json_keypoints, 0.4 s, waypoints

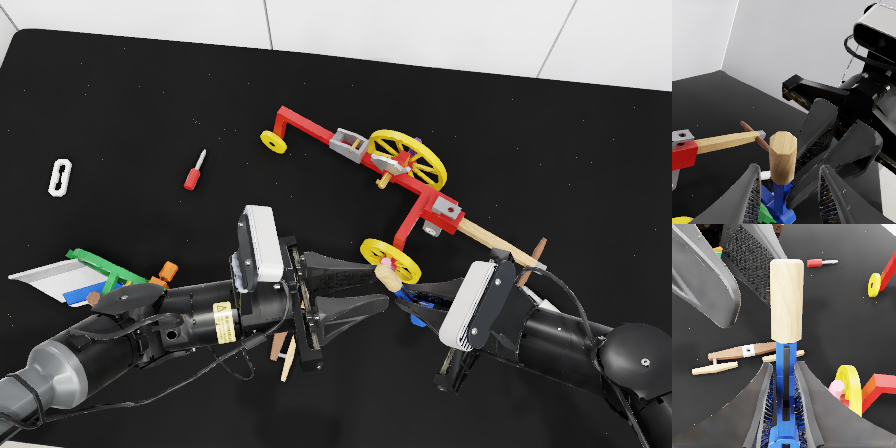R 269 -71 181, 34 80 -50, 93 -37 4, 10. L 269 -25 210, 28 -96 -10, -89 -29 35, 30. Camera 103 -8 800, 36 3 -93, 9 -100 0
{"right": {"points": [228.4, -166.5, 240.4, 255.5, -65.0, 180.4, 283.0, -76.0, 181.5]}, "left": {"points": [235.7, 89.3, 221.9, 246.5, -32.7, 218.3, 290.9, -18.1, 201.1]}}

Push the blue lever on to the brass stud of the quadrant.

{"right": {"points": [228.1, -166.3, 240.4, 259.6, -66.6, 180.7, 278.2, -74.1, 181.3]}, "left": {"points": [242.1, 75.7, 219.6, 253.8, -46.3, 214.6, 298.6, -31.0, 198.0]}}
